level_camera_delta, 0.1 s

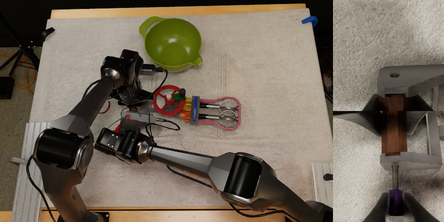R -174 940 318, -7 78 63, 98 18 -10, 12. L -168 946 402, -1 100 0, 99 1 -10, 24. Camera 968, -6 93 37, 100 7 0

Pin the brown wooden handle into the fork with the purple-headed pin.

R504494515502502501497 L500500500500500500476
